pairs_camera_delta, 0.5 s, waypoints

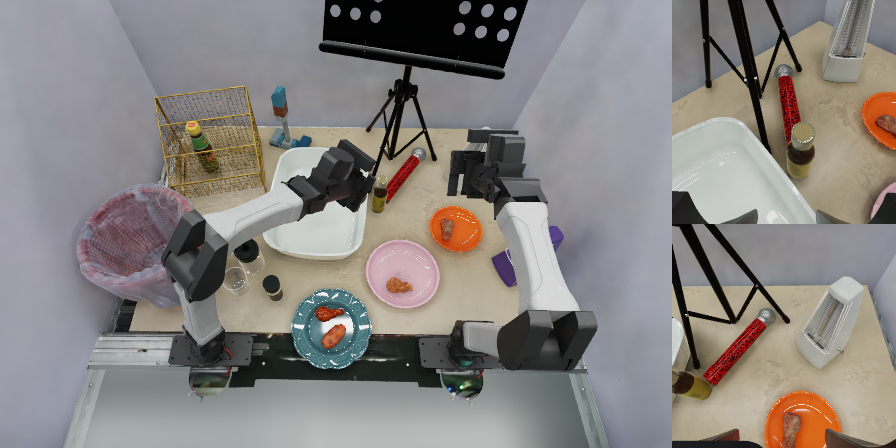R 310 -88 879, 0 -32 95, 100 1 0, 74. L 50 -78 964, 56 -23 80, 72 61 -33, 51. Camera 954, 0 -49 -87

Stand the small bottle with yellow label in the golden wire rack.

R: position x=+0 y=+0 z=+0 rotation rx=-0.1 ry=+0.0 rz=+0.0 | L: position x=+22 y=-7 z=-8 rotation rx=+1.1 ry=+2.6 rz=-0.1 grip=+1
